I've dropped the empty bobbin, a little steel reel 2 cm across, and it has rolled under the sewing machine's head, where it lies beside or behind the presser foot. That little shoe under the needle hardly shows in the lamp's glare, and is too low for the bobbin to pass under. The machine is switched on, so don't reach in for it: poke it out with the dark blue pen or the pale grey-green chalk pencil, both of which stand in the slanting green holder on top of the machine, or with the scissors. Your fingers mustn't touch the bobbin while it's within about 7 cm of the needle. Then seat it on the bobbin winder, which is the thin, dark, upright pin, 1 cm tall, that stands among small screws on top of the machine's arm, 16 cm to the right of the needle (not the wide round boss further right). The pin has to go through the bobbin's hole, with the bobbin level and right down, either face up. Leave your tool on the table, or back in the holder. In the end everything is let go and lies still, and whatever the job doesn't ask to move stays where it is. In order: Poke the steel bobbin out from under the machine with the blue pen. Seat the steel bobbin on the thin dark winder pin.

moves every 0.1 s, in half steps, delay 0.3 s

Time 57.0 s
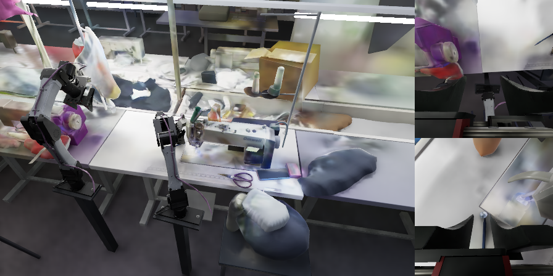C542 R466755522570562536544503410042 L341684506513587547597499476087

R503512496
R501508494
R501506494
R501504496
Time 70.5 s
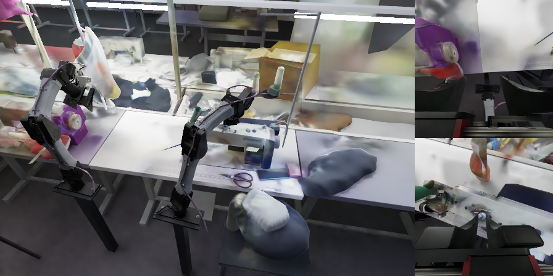C542 R525698492480569570598514515019 L341684506513587547597499476087

R496502497
R498502496
R498502496
hold
R498504498504500498490
R500506500509500493490
R498508498511500491490
R498508498511500489490
R500508500511500491490
R500508500509500491490
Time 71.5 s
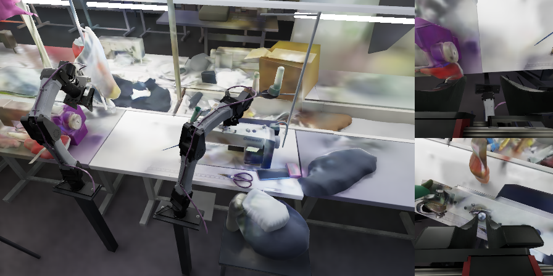C542 R525698492482566573598509516019 L341684506513587547597499476087

R500508500505500495490
R500508500
R500506502
R502506502
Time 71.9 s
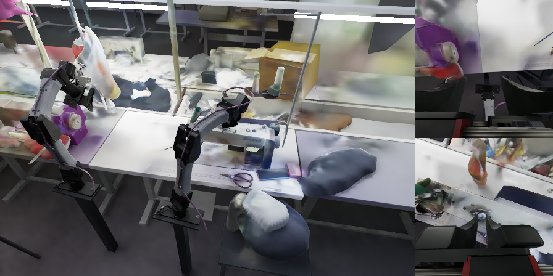C542 R525698492486562577599502516019 L341684506513587547597499476087

R500506502
R500506502
R502506502
R500506502
R500506502
R500506500
R500504500
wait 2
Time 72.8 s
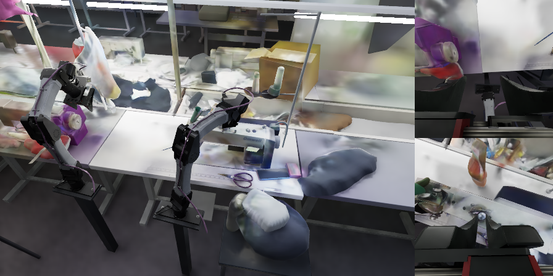C542 R525699492486562577599501516019 L341684506513587547597499476087

hold
R500502502500500502514
R500502502500500502512
R500502502500500502510
R502498504
R502498504
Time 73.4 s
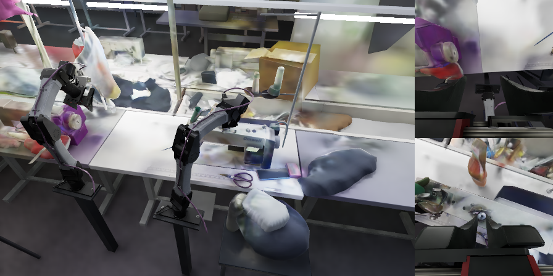C542 R524699492486563577599502516030 L341684506513587547597499476087

R502498504
R504482501
R504466499
R502442486502500498504
R499422476505498495500
R497412458507498493512
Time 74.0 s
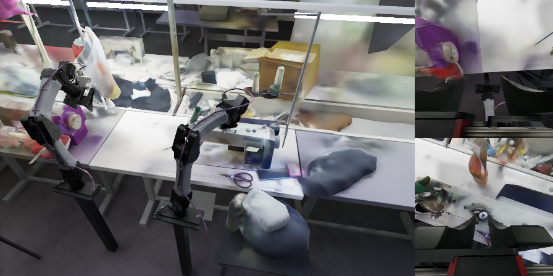C542 R524699491485564576599505516030 L341684506513587547597499476087

R491406445509496491510
R495424462511496489506
R498440484514494484500
R498456496512494484500
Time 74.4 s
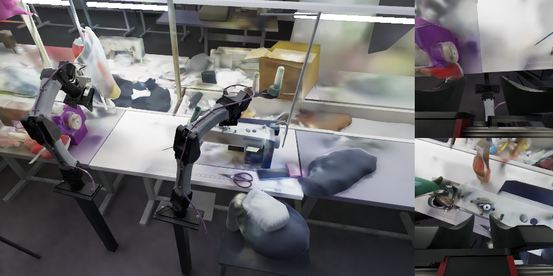C542 R522691483483566573599510514043 L341684506513587547597499476087

R498466498509496489500
R498466496509496489500
R498466496509496489500
R498472496507498491500
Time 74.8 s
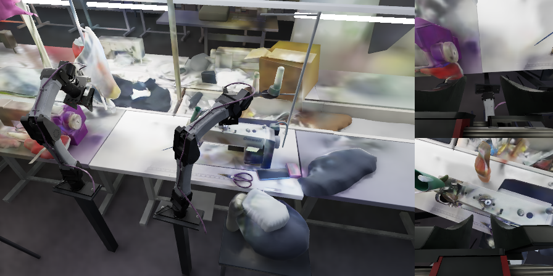C542 R522687482484564575599508515044 L341684506513587547597499476087

R498478498505498493500
R500488498
hold
hold
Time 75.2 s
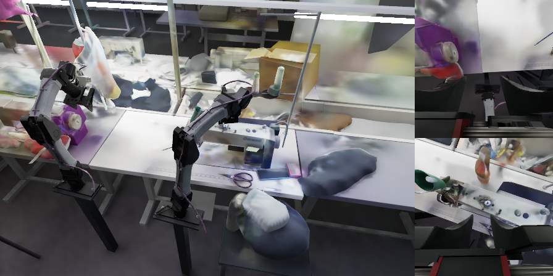C542 R522683481486562577599503516044 L341684506513587547597499476087

hold
hold
hold
hold
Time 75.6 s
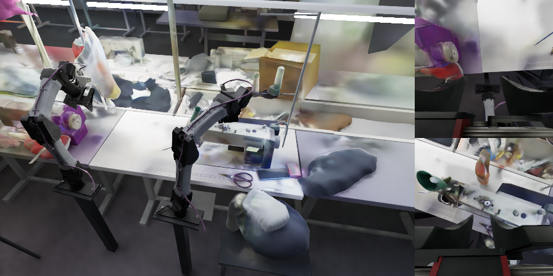C542 R522682481486562577599502517044 L341684506513587547597499476087

hold
hold
hold
hold
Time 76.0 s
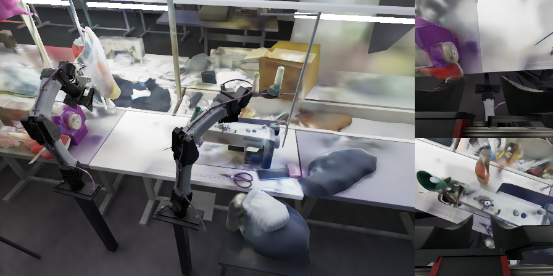C542 R522683481486562577599502517044 L341684506513587547597499476087

hold
hold
hold
hold
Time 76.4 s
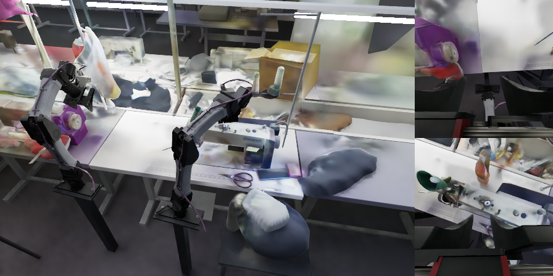C542 R522683481486562577599502517044 L341684506513587547597499476087

hold
hold
hold
hold
